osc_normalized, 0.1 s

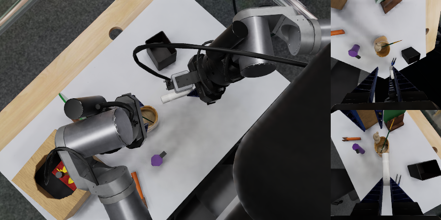R 263 -123 135, 21 42 -88, 89 -46 -1, 20. L 300 9 168, 3 -33 -94, 81 -54 21, 45. Camera 176 60 995, 11 -12 -99, -74 -68 0

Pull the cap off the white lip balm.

[-0.007, 0.013, -0.001, 0.006, -0.001, 0.015, 1.00, -0.027, -0.038, 0.000, -0.017, 0.108, 0.085, 0.11]
